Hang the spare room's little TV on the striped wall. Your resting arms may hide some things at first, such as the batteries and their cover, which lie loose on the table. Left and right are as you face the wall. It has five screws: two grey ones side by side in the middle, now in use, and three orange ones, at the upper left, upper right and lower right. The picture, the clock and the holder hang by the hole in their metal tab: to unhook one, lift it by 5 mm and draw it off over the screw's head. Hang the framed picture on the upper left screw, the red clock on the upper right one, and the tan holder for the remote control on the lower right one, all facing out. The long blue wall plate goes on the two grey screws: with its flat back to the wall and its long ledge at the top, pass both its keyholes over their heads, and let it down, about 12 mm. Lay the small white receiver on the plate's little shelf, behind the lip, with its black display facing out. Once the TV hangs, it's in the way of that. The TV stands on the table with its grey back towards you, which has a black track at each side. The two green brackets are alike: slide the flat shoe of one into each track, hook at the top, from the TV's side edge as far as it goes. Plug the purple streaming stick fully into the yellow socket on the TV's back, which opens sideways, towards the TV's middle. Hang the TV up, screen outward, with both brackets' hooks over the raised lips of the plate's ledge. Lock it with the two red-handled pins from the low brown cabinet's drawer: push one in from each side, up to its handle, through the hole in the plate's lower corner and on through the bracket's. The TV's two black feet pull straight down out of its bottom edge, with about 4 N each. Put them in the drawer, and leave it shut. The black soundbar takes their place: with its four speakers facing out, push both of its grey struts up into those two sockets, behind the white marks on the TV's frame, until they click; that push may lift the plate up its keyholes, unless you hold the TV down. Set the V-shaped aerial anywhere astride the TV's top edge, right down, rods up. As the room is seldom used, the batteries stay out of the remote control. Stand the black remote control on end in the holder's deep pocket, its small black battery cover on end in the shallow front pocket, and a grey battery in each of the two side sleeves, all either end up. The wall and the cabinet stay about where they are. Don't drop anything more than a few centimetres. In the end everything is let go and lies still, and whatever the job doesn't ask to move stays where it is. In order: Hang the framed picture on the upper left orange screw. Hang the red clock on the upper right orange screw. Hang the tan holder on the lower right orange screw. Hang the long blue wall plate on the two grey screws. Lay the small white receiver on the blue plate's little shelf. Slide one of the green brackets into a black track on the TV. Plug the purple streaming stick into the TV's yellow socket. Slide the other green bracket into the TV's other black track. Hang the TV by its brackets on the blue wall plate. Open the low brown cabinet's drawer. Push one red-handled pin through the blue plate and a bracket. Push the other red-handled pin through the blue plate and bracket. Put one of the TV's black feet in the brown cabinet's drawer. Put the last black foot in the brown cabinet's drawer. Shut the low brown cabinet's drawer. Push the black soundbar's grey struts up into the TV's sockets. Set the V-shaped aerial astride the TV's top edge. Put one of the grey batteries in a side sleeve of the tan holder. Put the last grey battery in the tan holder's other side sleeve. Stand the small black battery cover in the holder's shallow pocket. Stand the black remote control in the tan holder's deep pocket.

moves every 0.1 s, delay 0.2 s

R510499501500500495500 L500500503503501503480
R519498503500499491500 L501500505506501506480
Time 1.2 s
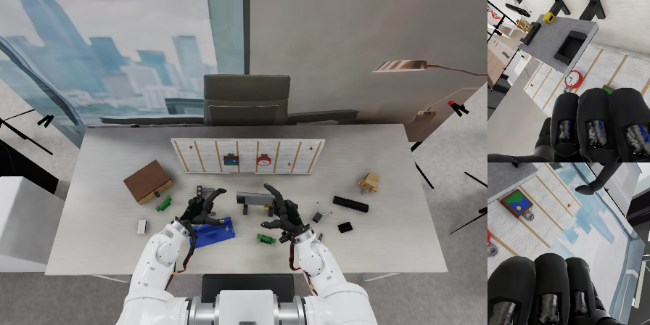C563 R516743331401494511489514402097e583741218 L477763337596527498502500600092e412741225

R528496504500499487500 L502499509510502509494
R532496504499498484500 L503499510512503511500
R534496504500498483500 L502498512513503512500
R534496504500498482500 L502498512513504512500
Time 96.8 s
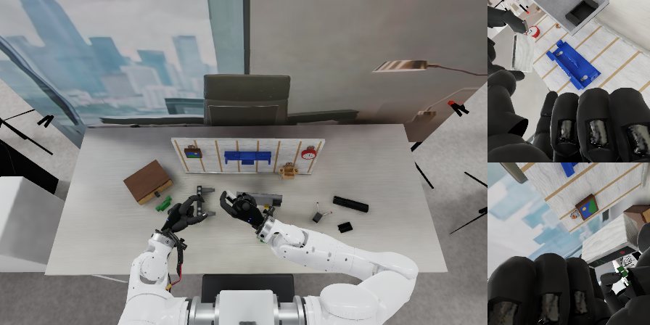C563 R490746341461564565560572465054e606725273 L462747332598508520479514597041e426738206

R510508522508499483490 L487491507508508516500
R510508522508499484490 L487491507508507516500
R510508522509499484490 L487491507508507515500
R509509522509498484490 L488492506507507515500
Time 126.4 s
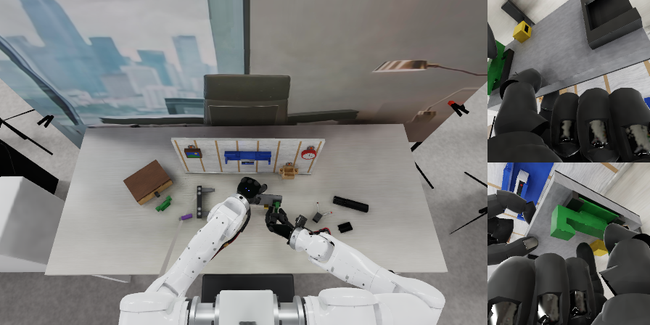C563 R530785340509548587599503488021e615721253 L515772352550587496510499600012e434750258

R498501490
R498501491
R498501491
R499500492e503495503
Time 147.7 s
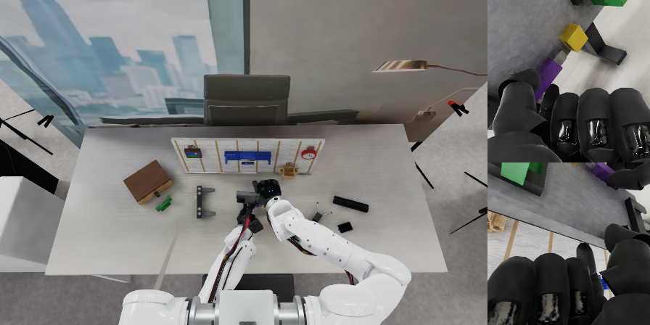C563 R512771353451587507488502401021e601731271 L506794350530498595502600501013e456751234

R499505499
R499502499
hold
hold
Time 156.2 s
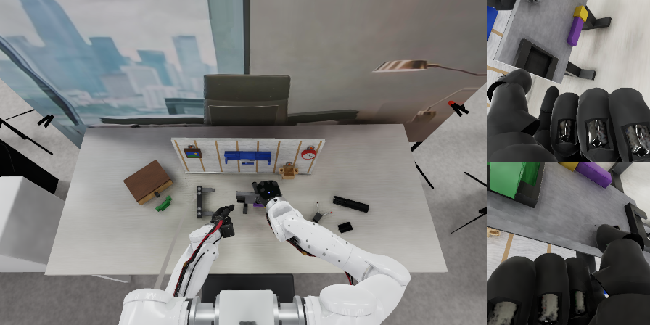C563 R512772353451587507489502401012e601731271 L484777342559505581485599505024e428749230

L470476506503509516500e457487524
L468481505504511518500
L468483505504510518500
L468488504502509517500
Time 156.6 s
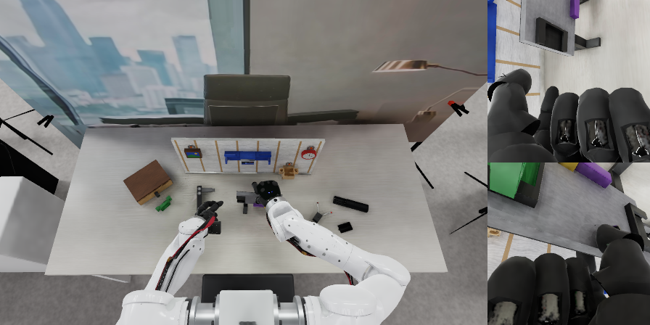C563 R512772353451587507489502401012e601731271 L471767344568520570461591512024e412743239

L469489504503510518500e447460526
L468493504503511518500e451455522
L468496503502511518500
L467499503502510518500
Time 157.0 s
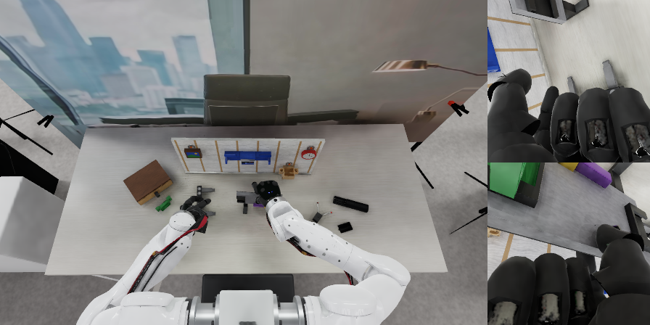C563 R512772353451587507489502401012e601731271 L461763345571533562445581520024e397733246

L468502502502510517500
L468505502501510517500e474453512
L468507502501510517500e478455512
L467509504502510518500
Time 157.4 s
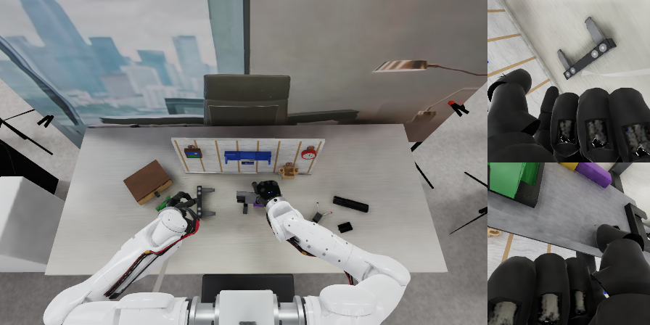C563 R512772353451587507489502401012e601731271 L447764346570550551430564533024e383715251

L468512504501509517500
L469516504501509517500
L469519505501509517500
L471523505501509516500
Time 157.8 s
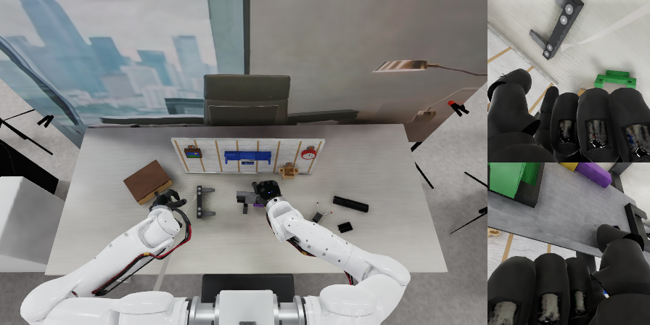C563 R512772353451587507489502401012e601731271 L434768348562565544422543546024e378703253

L472525506502509515500
L482519503500505509500
L484521503500504509500
L482524508502507512500
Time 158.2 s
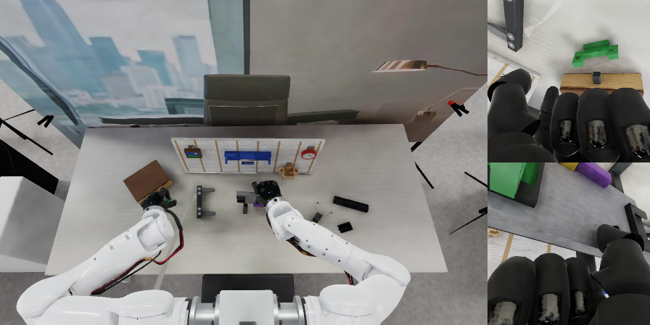C563 R512772353451587507489502401012e601731271 L424776350553576538421526556024e378701254

L484525505501506509500
L486524505501505508500
L487523506501505508500
L489523505500504507500
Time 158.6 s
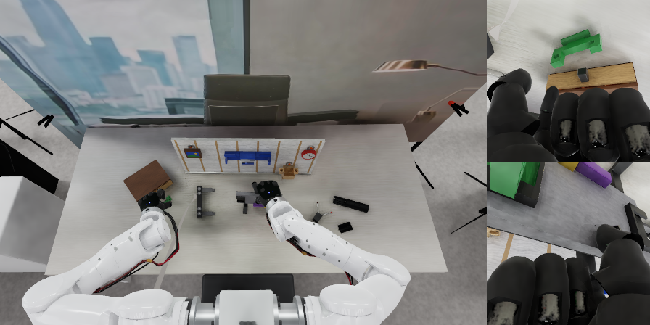C563 R512772353451587507489502401012e601731271 L417784353544582537424512564024e379704256

L491518504501503505500
L496512502500502503500
L496510502500502503500
L497509503501502503500
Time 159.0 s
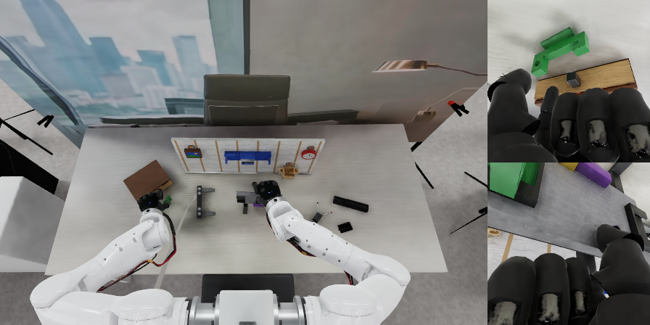C563 R512772353451587507489502401012e601731271 L414791355539585536426506567024e380707257

L497509502
L498508501500502502500
L497507501500502502500
L498507501500501502500
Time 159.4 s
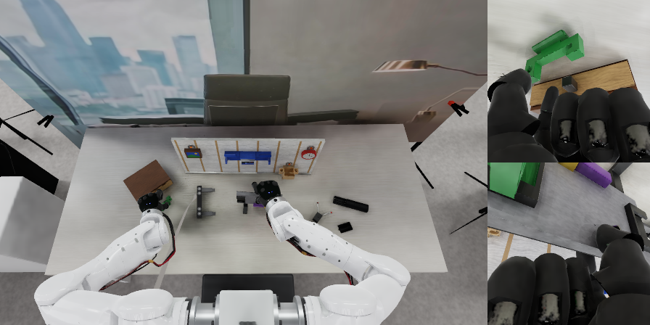C563 R512772353451587507489502401012e601731271 L412794356537586536427503569024e381708258

L498507502500501502500
L499506501
L500503500
hold
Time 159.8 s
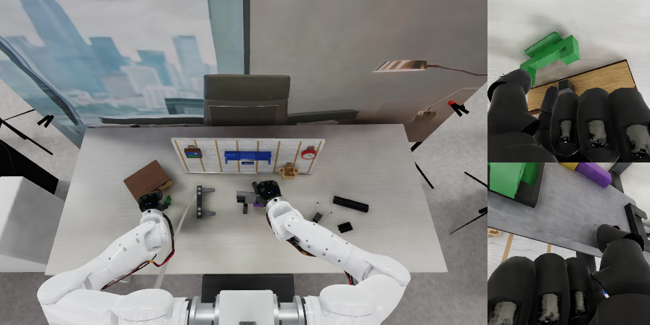C563 R512772353451587507489502401012e601731271 L410797357535587535428500570024e382710259

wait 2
L501506500501501500500
L501511501
L500513499
L500509499
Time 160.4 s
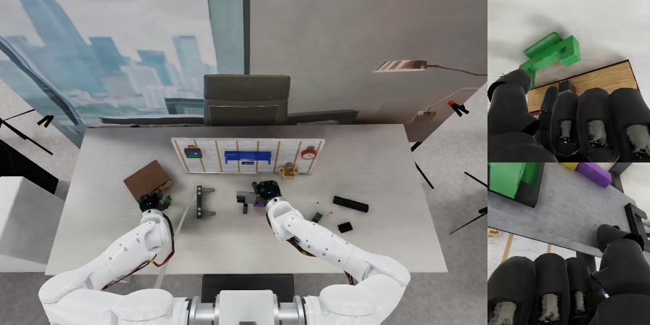C563 R512772353451587507489502401012e601731271 L411799357535586536429500570024e382711259

L500507499
L500507499
L500509499
L500509499
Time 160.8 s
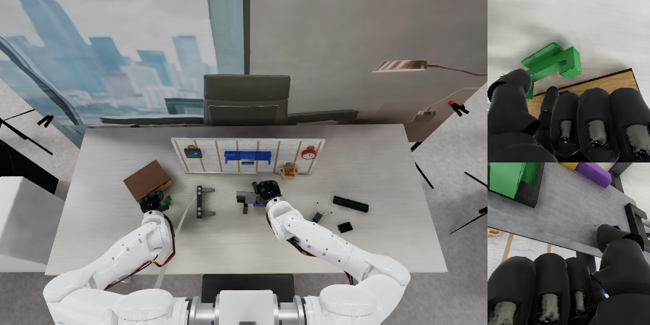C563 R512772353451587507489502401012e601731271 L411802357535586536429500570024e383713260

L500507499
L500504499
L500502499
hold
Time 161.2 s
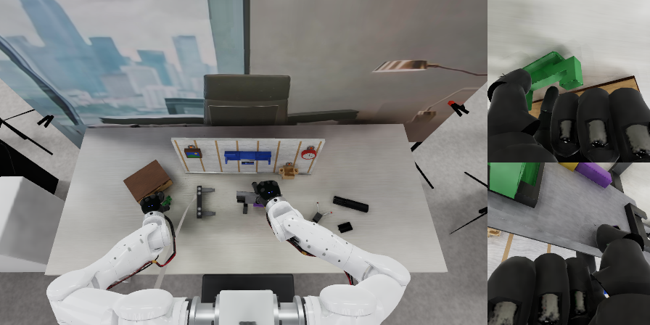C563 R512772353451587507489502401012e601731271 L411804357535586536429500570024e384714260

hold
L501501499500500500475
L501500500500500500475
L500500500500500500494
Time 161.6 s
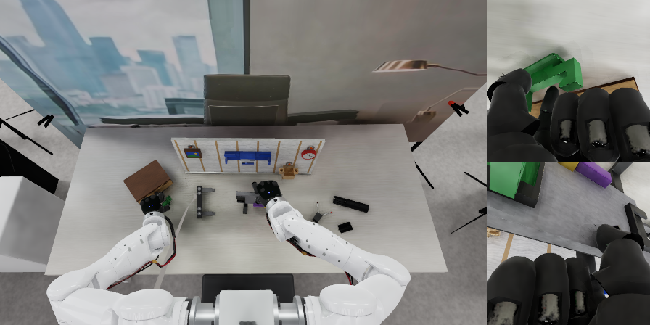C563 R512772353451587507489502401012e601731271 L411804357535586536429500570010e384714260

L500500500500500500494
L500500500500500500494
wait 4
L500488499
L500475499
L501471502501502502494
L503474503503504504494
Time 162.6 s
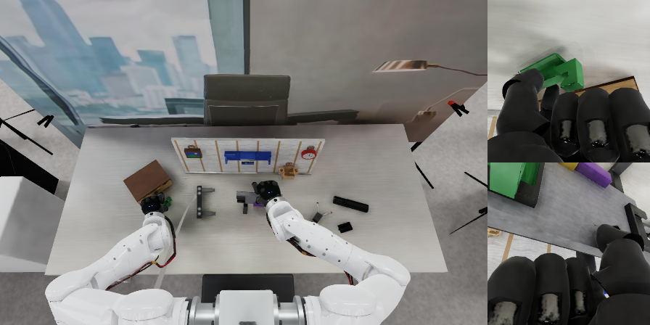C563 R512772353451587507489502401012e601731271 L411801356535587535429501570010e383712259

L508485500504506507494
L511493498504508509494
L516497497505511510494
L519497498506513511494
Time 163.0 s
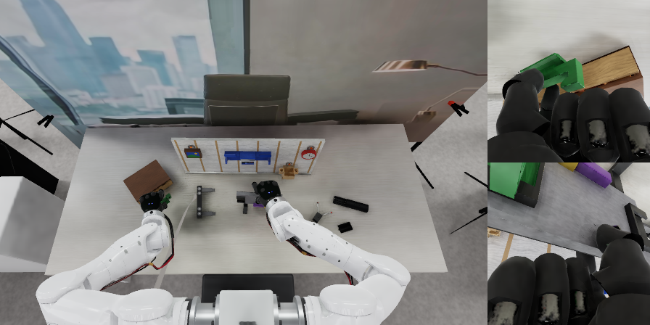C563 R512772353451587507489502401012e601731271 L414794356530588536436490576010e381709259

L520497497506513512494
L519497497506513512494
L519497497506513512494
L518497497506512512494
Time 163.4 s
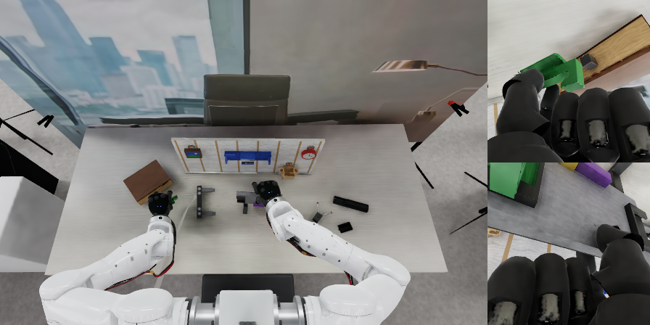C563 R512772353451587507489502401012e601731271 L420792356522589539452475584010e382710260

L519497497506512512494e503506500
L519498497506513513494e503506499
L517499496505512512494
L516498496505512512494
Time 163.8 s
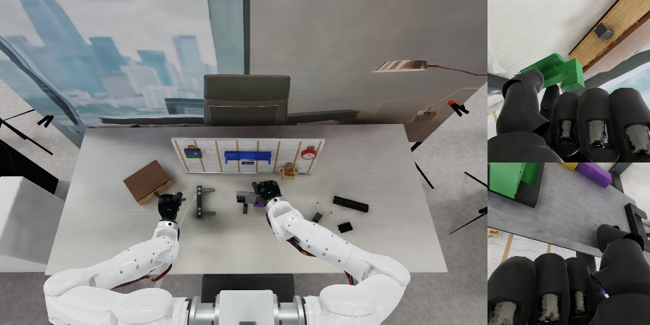C563 R512772353451587507489502401012e601731271 L429791354513589544476460588010e383711261

L517497498506512512494
L517497498506512512494
L518497498506513512494
L517496498506513513494e502505497
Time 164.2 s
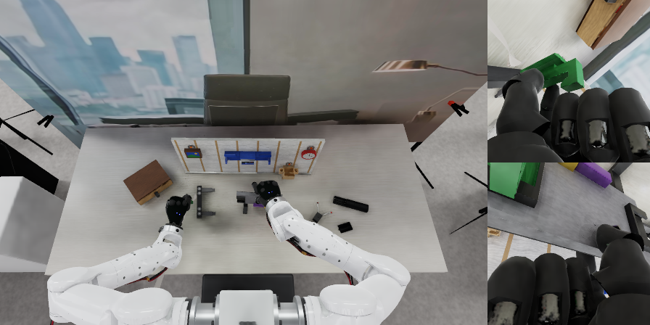C563 R512772353451587507489502401012e601731271 L437790353505586551504449586010e384712262

L517497498506512513494e502506495
L516498498506511511494
L517498498506512512494
L517497498506513513494
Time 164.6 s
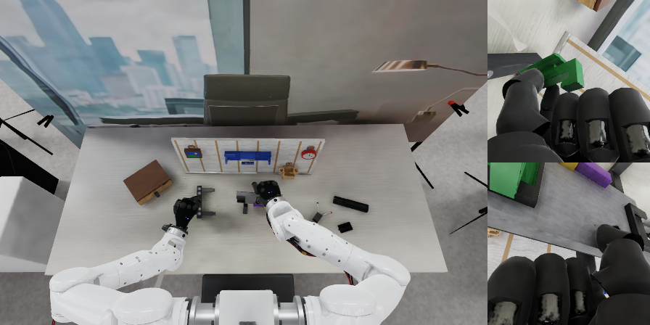C563 R512772353451587507489502401012e601731271 L444788352500582557527445579010e384713263

L517497498506513512494
L517497499506512512494e501502498
L517497499506512512494e501503498
L517496498506512512494
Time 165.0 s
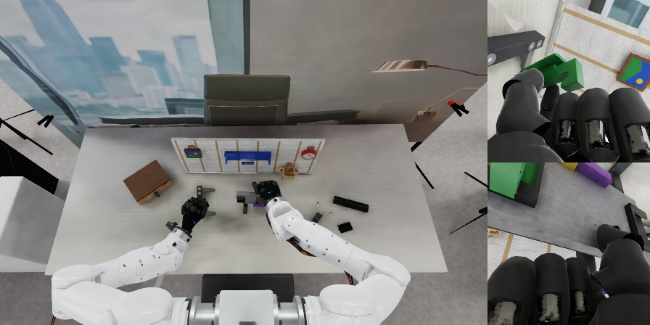C563 R512772353451587507489502401012e601731271 L451787350497576565552446566010e385713264

L517496499506512512494
L518495499506512512494
L518495499506513512494
L518495499506513512494
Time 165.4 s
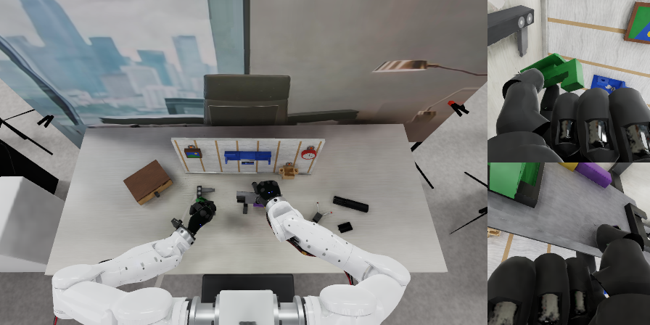C563 R512772353451587507489502401012e601731271 L459786349496568573575454548010e385713265

L518495499506513512494
L519495498506513512494
L519494498506513512494
L519494499506513512494
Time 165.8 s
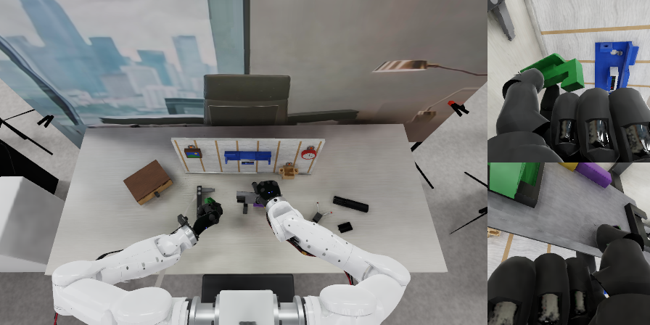C563 R512772353451587507489502401012e601731271 L466785348498562578588464531010e385712267

L519494499507513512494
L520494499507513512494
L519494498506512512494
L518494499506512511494
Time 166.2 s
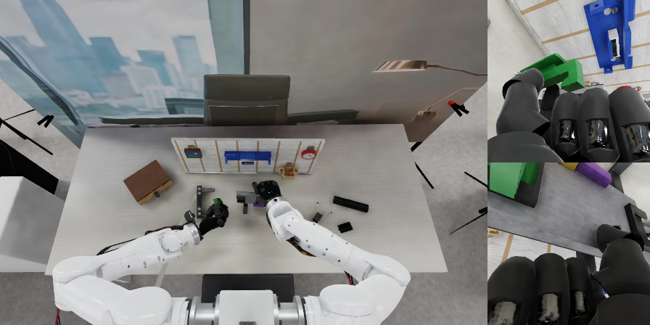C563 R512772353451587507489502401012e601731271 L473784347503555583597480510010e385711269

L512495500503507506494
L510497502502505504494
L511499502503506505494e503504503
L508499502503504504494e503504501
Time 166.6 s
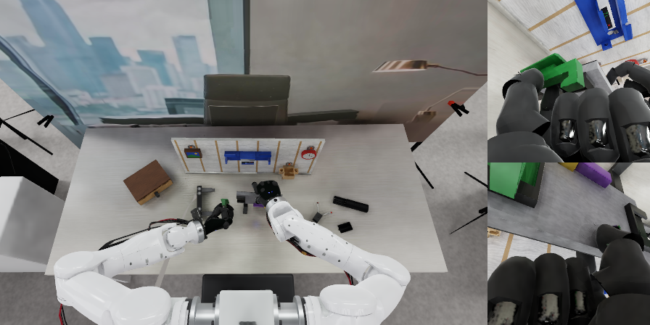C563 R512772353451587507489502401012e601731271 L480783346508550586600494495010e386710272

L505500504
L505502505500501501494
L505501507
L505500507
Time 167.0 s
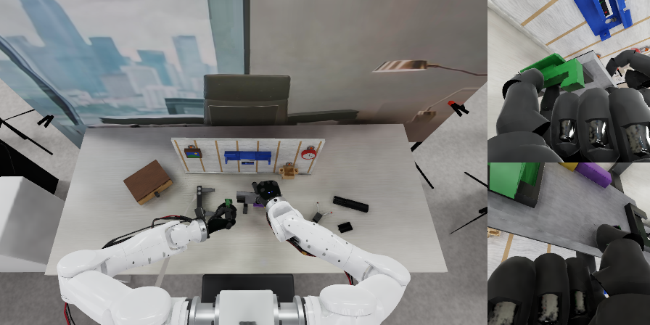C563 R512772353451587507489502401012e601731271 L482784346509549587600498491010e388712274

L505501507501501500494
L505501506
L503499505
L501498503
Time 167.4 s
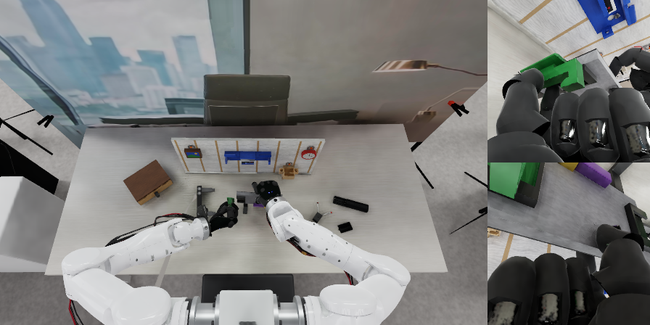C563 R512772353451587507489502401012e601731271 L484785348510549587599498490010e389713275

L500498502
L500498502
L500498502
L500498502
L500498501
hold
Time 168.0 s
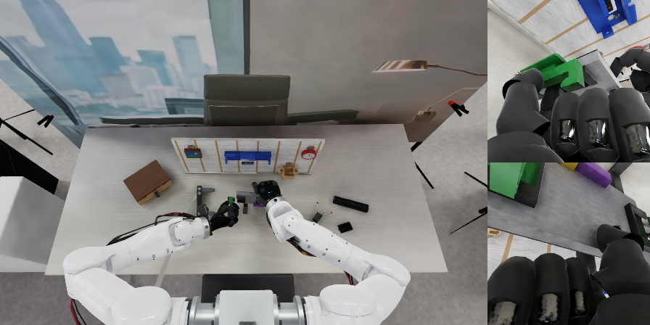C563 R512772353451587507489502401012e601731271 L484785349510549587599498490009e390713276

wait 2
L501499500
L502498500500498499494
L503499500
L503501498
L505501498
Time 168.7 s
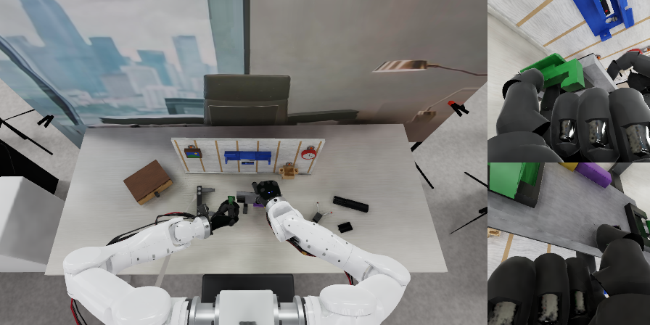C563 R512772353451587507489502401012e601731271 L485784349509548587600498491009e390713276

L506501498
L507501498
L507501498
L504501499
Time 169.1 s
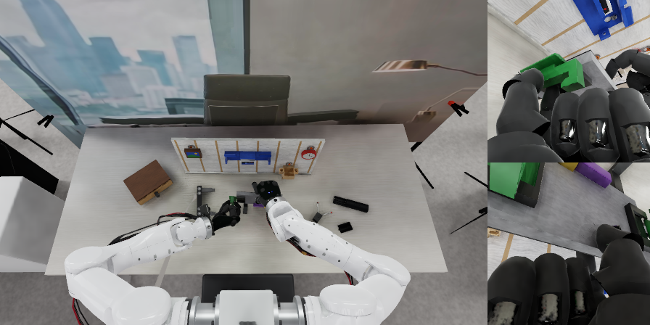C563 R512772353451587507489502401012e601731271 L486784349509548587600497491009e390714276

L502501499
L501501499
L501501499
L501501499
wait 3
L503501499
L506501499
L506500499
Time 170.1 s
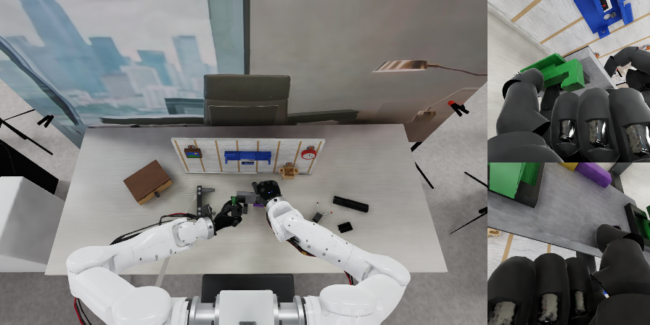C563 R512772353451587507489502401012e601731271 L488784349509548587600497491009e391715277

L506500499
L507500499
L507500498
L507500498
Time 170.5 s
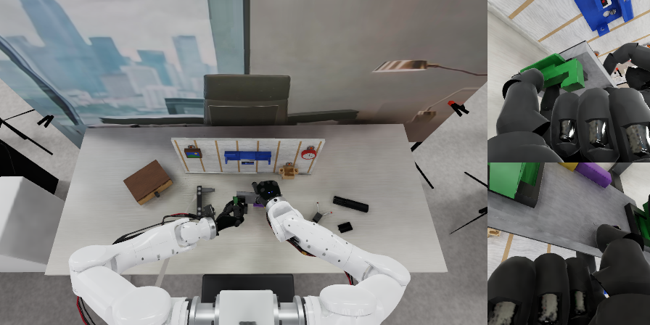C563 R512772353451587507489502401012e601731271 L490784349509548587600497491009e392715277

L507500499
L506500499
L506500499
L507501499
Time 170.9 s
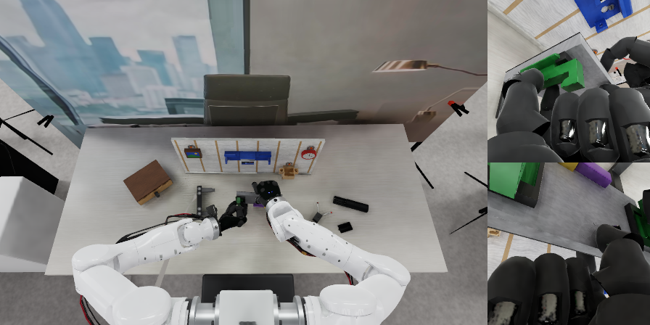C563 R512772353451587507489502401012e601731271 L493784348509548587600497491009e393716278

L506500499
L500500500
L500500500
hold
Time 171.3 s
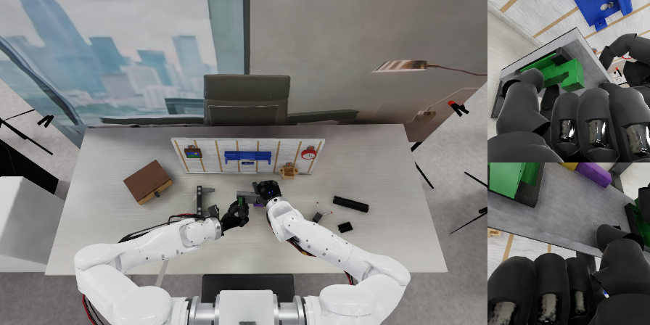C563 R512772353451587507488502401012e601731271 L494784349508548587600498492009e394717279

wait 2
L500500500500500500518
L500500500500500500518
L500500500500500500510
hold
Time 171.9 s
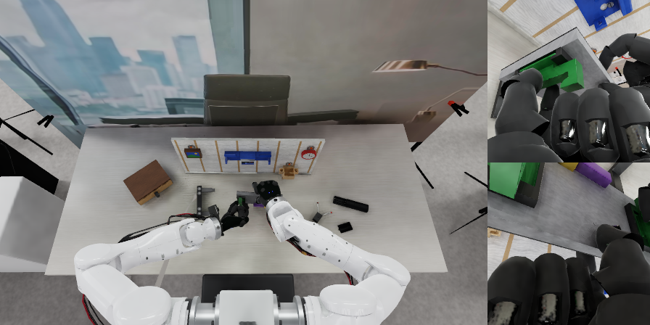C563 R512772353451587507488502401012e601731271 L494784349509548587600497491016e394717279

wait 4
L500500493
L499500488
L498502488
L497502490
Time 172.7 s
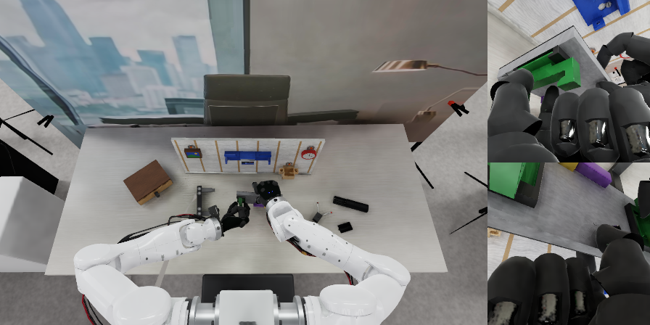C563 R512772353451587507488502401012e601731271 L495784347509548587600497491021e394717278

L498502491
L498502491
L498502491
L498502492
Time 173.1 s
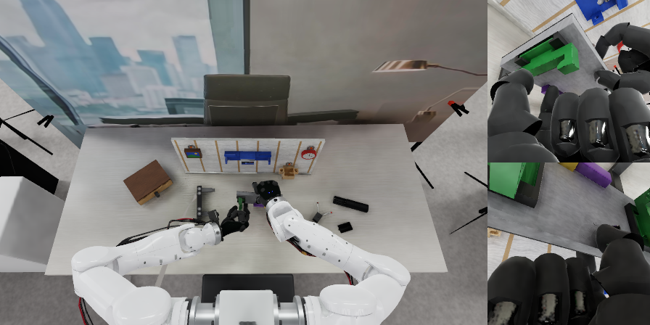C563 R512772353451587507488502401012e601731271 L494784344509548587600497491022e392717277

L498502492
L498501493
L498501496
L498501498
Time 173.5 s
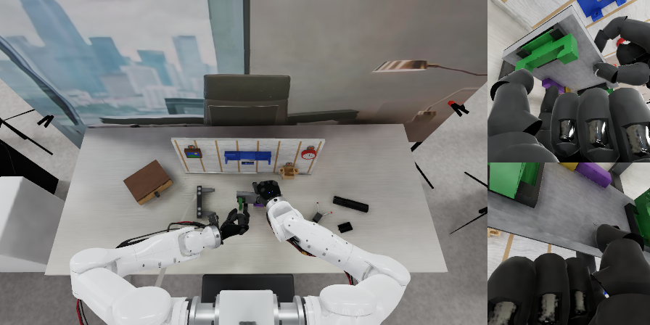C563 R512772353451587507488502401012e601731271 L494784340509548587600497491022e392716275

L498501499
L499501499
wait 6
L496489491496498497500
L493478482493496493500
L495480487495497494500
